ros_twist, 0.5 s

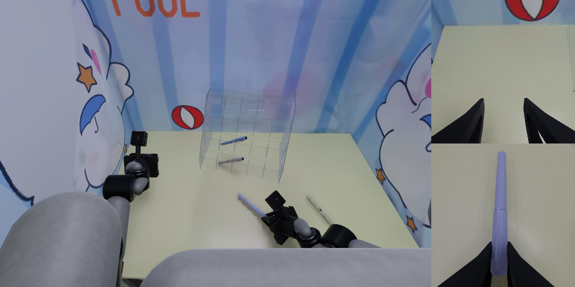R 374 -107 25, 54 49 -68, 66 -75 -1, 12. L 538 281 139, 83 -4 -55, -5 -100 0, 39. Base. Camera 64 59 701, 70 0 -72, 0 -100 0

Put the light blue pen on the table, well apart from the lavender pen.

right_twist: {linear: {x: 0.001, y: 0.006, z: -0.003}, angular: {x: 0.01, y: -0.01, z: 0.01}}
right_gripper: {position: 0.036}
left_twist: {linear: {x: 0.000, y: 0.000, z: 0.000}, angular: {x: 0.00, y: 0.00, z: 0.00}}
left_gripper: {position: 0.040}
cmd_vel: {linear: {x: 0.000, y: 0.000}, angular: {z: 0.000}}
